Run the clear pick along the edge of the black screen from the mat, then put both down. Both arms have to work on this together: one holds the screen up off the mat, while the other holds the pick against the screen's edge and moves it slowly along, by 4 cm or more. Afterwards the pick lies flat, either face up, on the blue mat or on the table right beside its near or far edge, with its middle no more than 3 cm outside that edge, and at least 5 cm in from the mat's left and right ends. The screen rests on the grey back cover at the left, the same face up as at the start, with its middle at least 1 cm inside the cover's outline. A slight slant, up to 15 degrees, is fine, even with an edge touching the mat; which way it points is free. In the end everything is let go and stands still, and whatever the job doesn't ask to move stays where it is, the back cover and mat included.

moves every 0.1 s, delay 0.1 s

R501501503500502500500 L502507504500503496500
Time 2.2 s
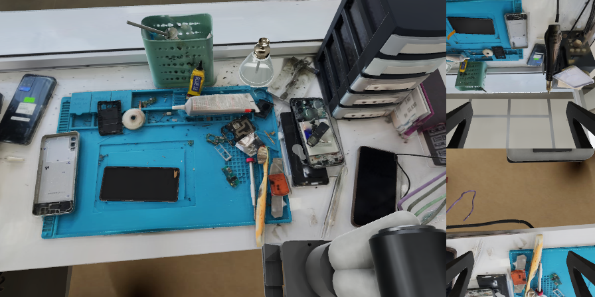C568 R533608248498600496400498498089e595548192 L425557241499582557400501496089e388553153

R500501507500505500500 L502513508500506492500
R502502513500509500500e500492505 L504524514500511485500
R504503519501512500500e500490507 L507530519500514480500
R505501524502514500493 L508535523500515477500
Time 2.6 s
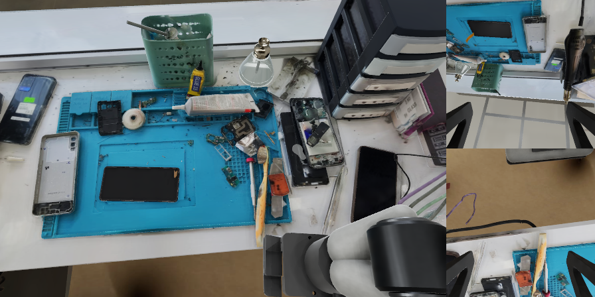C568 R533609250498600495400498507089e594548192 L427565245519581555402517509089e389558155

R505501524502515499493 L510534526501516476500
R503503522501515500493e497497508 L512535528502514479500
R503504520500514500500e497494509 L513533531503511483500e534550535
R505501525502514500495 L517533532503506489500e528533526
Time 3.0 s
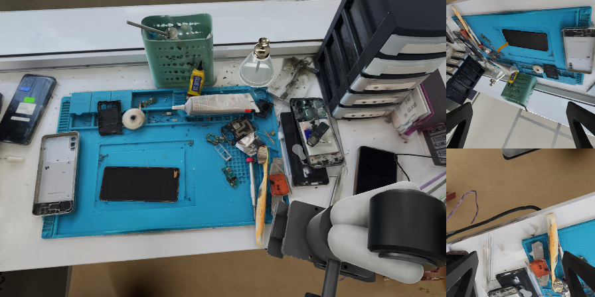C568 R535612258498600495404500528080e593547195 L432583255553571546415545529089e395574164

R503500526503514500500 L517539532501503495500
R502502523502514500495 L524540531501502497500
R503503523501515500500e495498511 L521539529501501500500e484480512
R504502523501515500495e495494512 L522536529497498500500e488483520
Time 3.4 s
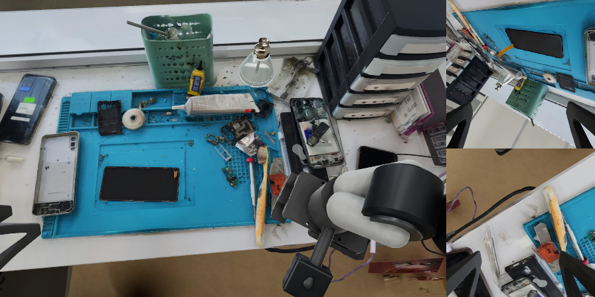C568 R537613266498600497412500548074e592549197 L441599267562565544421552534089e401581172

R503500525502514500500 L523535529494496499500
R502499526502514500495 L523522526488487496500
R502502524501514500500 L522510522483480494500
R503503523501514499495e493499513 L524503513480479494500
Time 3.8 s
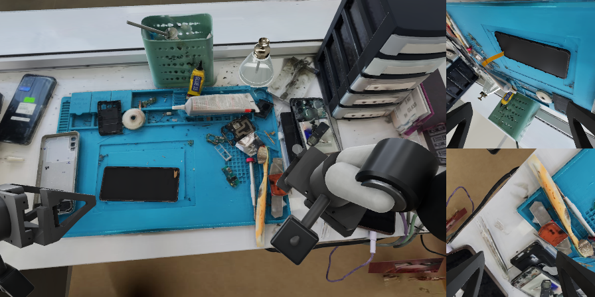C568 R539615275498600497424500565068e590549201 L450612277559569542421558517089e401580180

R503502523501515499500e493496514 L521505511480478497500e503500507
R502499525502514500495 L519505508479477499500
R501500525502514501500 L516506506479477501500
R501502523502514500495 L517503505480477501500
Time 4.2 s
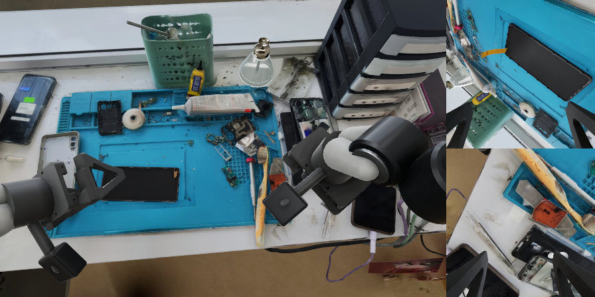C568 R541617283499600497440502580062e586550205 L459614282550578539426561473089e406583184

R502501524502514499500e490498515 L518502505481476501500
R503500524501514500495e489495517 L520501504481476502500
R502499526502514500500 L519501504482476503500
R499502525502514500495 L517501506483476505500
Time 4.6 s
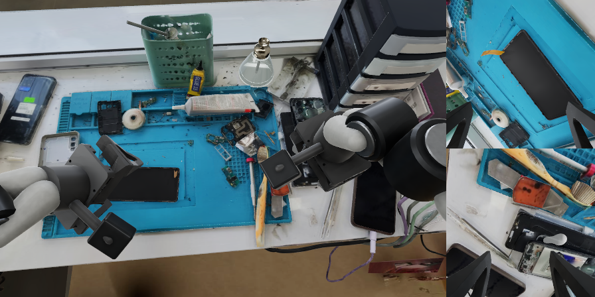C568 R544619291500600497459502591055e582551210 L466616283536588530441546434089e412587187

R499503523502513500500 L516501505484476506500e518499523
R500505521501513500495e486498516 L515501505484475507500e514492529
R501507520501512500500e486496517 L510502506485475509500
R498508517502508500500 L508505506485475510500
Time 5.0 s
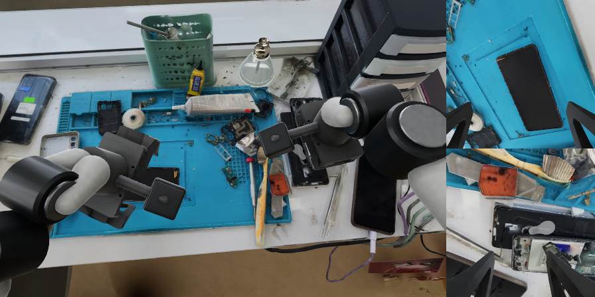C568 R545622299501600498478502598049e577553215 L472617285520596518467524409089e420586196

R495512512502504501500 L508506505486476511500e494442558
R495514506 L498512509490482512500
R497513504 L494518513494487511500
R497510503e496498504 L500522504496493505500
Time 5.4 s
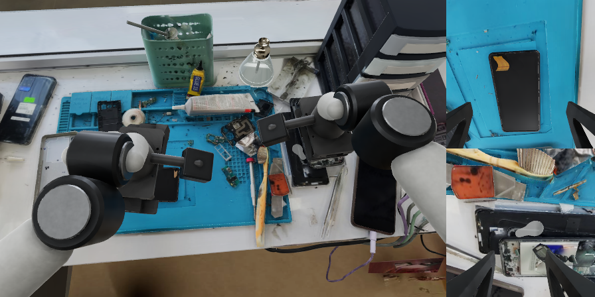C568 R545626302500600499485501599048e574554218 L474622287503600504494504400089e421572213

R497508502e497496504 L505520497497499501500e505494507
R496502502 L501510500e499492505
R496496506 L498503501
R496496505 L497499502
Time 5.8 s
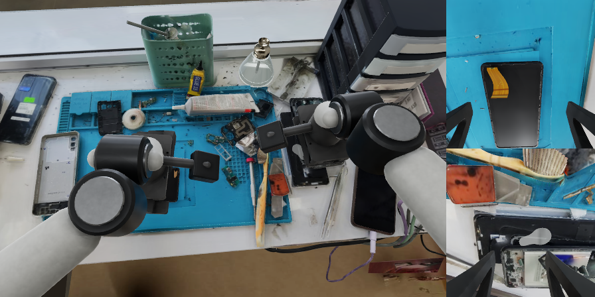C568 R546630301500600498485502599048e573554219 L476629287501600499496500400089e424570216

R496498504 L498500501
R496497504 L498501500
R496498504 L498501500
R497498503
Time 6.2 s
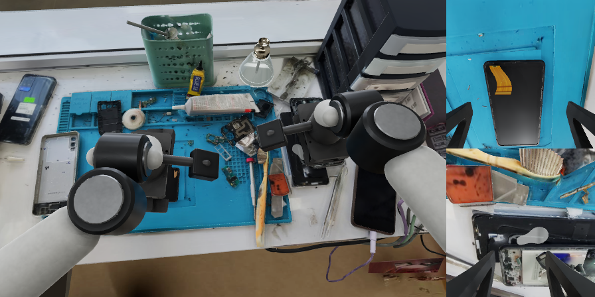C568 R545629302500600498485502599048e573554219 L476628287500600500497500400089e424570216

R498498502
hold
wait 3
R498502502 L500504501
R497504504 L500507502
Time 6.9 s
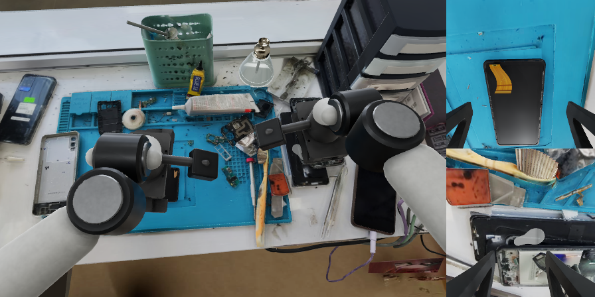C568 R545629303500600499484501599048e572554219 L475629287500600500497500400089e424570216

R496508506 L500512502500499500500
R496511507500499499500 L502516502e503494506
R498511505 L504516500e503491507
R499508503 L502511501
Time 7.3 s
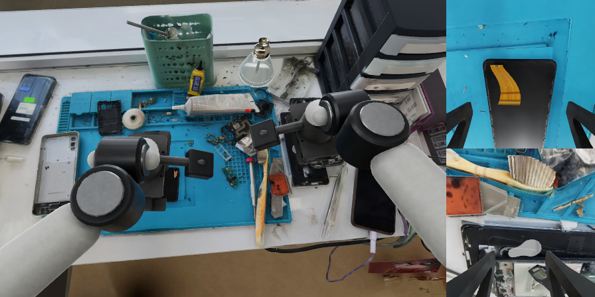C568 R543633304500600498483502599048e569556221 L474634288500600500499500400089e424570217

R501506502 L502505503
R502505500 L504504500
R501503500 L505501500e501494504
L504500500e500494504
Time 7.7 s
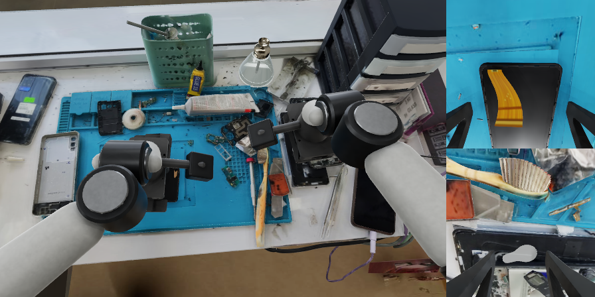C568 R542634305500600499483501599048e568556221 L474637289500600500500500400089e425569218

R501501500 L502498501
R502501500 L502498501
R502502500
R502502499
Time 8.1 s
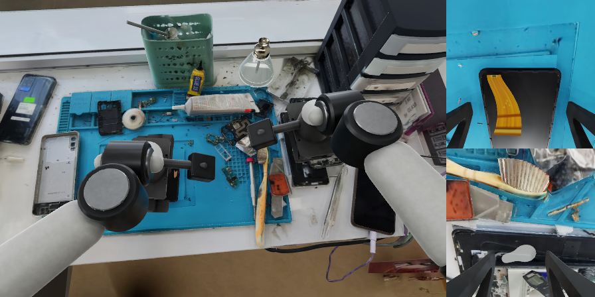C568 R542634305500600499483501599048e568556222 L474637289500600500499500400089e425568218

R500502499
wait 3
R501500500
R501501500 L501501500
R502502500 L501502500
R503503500 L502503499
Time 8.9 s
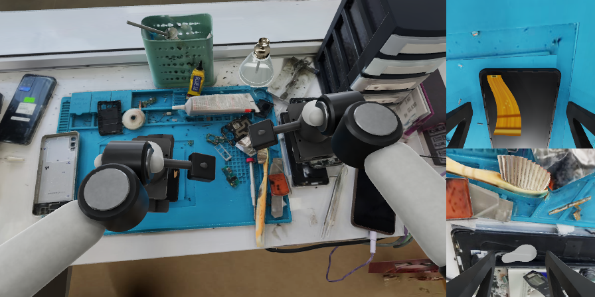C568 R543634305500600499483501599048e568557221 L475637289500600500499500400089e425567219

R503503500 L502503499e501493504
R503503500 L501503500e500492505
R502503500 L500501502
R501503500 L499502502
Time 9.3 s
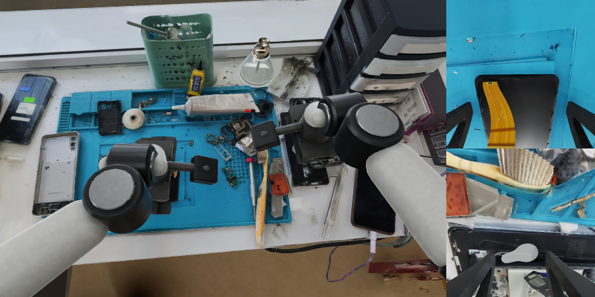C568 R544636305500600499483501599048e568557221 L475638288500600500498500400089e425566219

R500502500 L501503500
R500502500 L502502499
L502502499
L501502500
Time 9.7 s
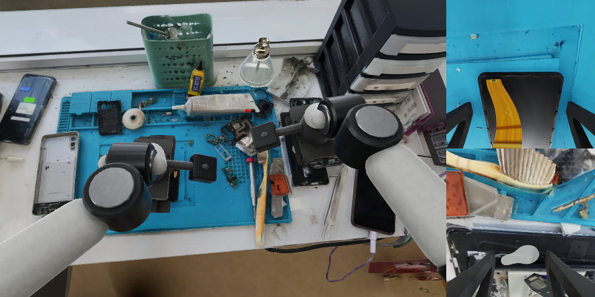C568 R544636305500600499483501599048e568557221 L475638289499600500498500400089e426565220

Le500494503
R500501500 Le500493503
L501502499
L499502499
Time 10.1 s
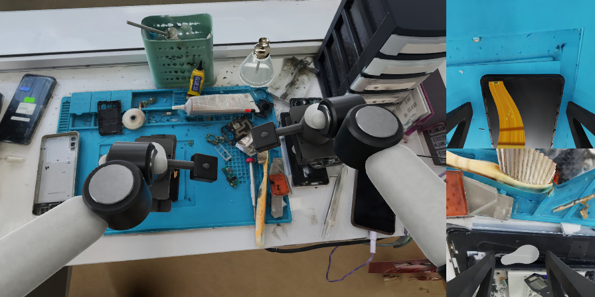C568 R544637305500600499483501599048e567557221 L475638289500600501498501400089e426564221

L499502499
L500501499
L499501499
L499502499
R500502500 L499502500
R500502500500500500476 L500501500500500500470
R500501499500500500476 L499502500500500500470
R500501497499500500488 L499501501501500500482
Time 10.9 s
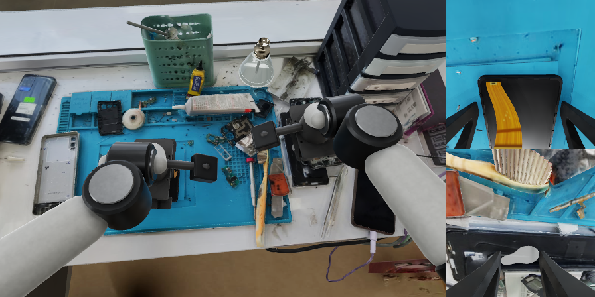C568 R544637306500600500483500599035e567557222 L475638289500600500499500400073e425564221

R500501498500500500492 L500499500501501500491
R500501499500500500492 L501499500501501500491
R500501499500500500492 L500499500501501500491
hold
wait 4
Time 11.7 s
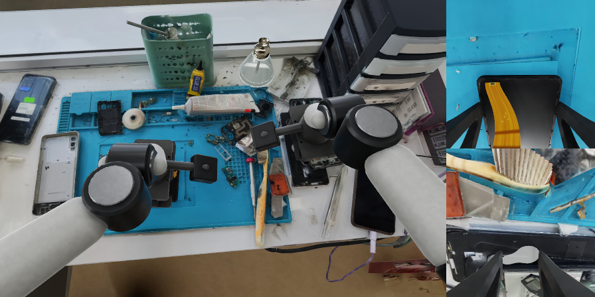C568 R544637306500600500483500599034e567558221 L475638288500600500499500400069e425564220

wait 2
R500496500 L501495500
R500492500 L501491500
R498483500 L500487500502504501490
R497476501500501500490 L498483500503509502490
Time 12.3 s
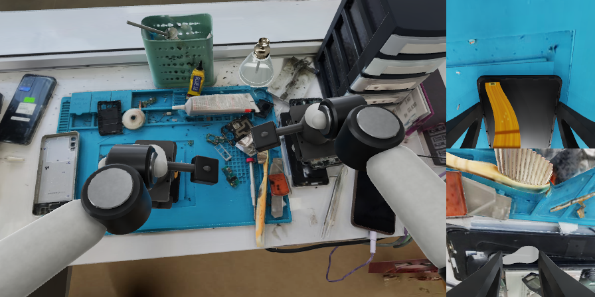C568 R544636305500600501483499599034e568557221 L476637288500600502497502400069e424563220

R488474501498504502490 L496485500505515504490
R482471504498507504490 L495488500507519505490
R470475504497510506490 L494490501509521506490
R463478504497512507490 L494490503510521506490
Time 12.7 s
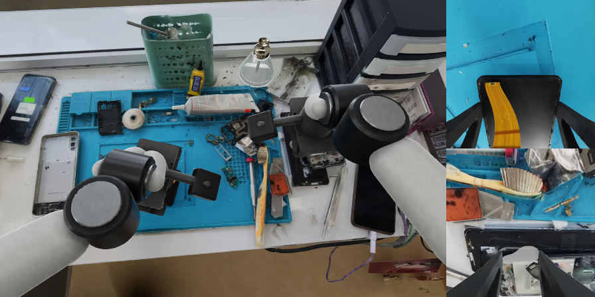C568 R540629304496600497492502600034e569555221 L476632286496600509475508404069e419559219

R455480505496512509490e484493515 L494490504510522506490
R454480506496512510490e482491516 L494490503510524506490
R457479507497513509490 L494490503511525506490
R459482505497514508490 L494490503511525506490
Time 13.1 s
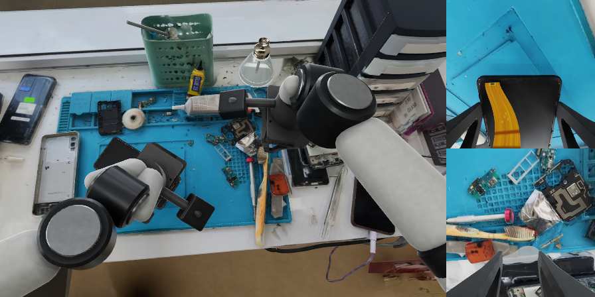C568 R524623304484598492510509599034e563554226 L475630286494597523444516419069e413553217

R457483505496514509490 L494490503511525506490
R455481506496513509490 L494490503512526507490
R457479506497514509490e478493513 L494490503512526507490
R456479505497514510490e479493512 L495490502511526506490
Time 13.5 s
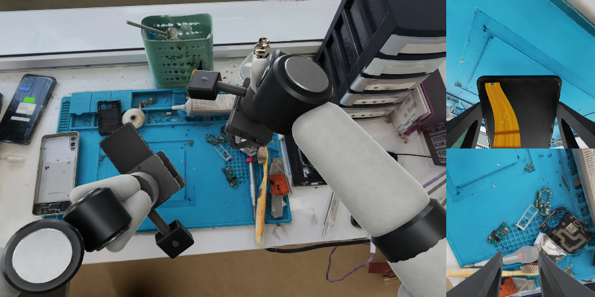C568 R508619304471595490529518594034e555555229 L473627286498592539417520448069e407546215

R459480508497514508490 L495489503511525506490e488488492
R457482506497514508490 L495490503512525507490e489490492
R461482506498512508490 L496492501510523506490
R465484504498510508490 L496494500508520505490
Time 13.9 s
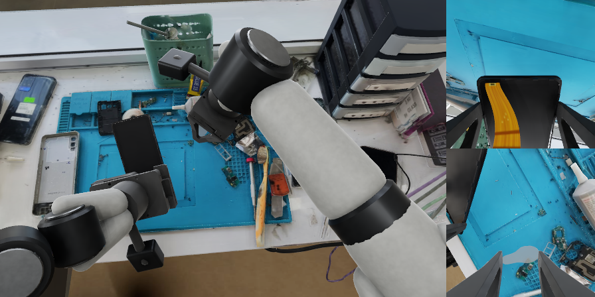C568 R493613305459591492545528585034e547555233 L472624285507585552403517485069e403541212

R474490502498507506490 L497493502507514504490
R482493501498505504490 L497494504505509503490
R492495502499503502490 L499497502502505502490
R496496502 L499498502
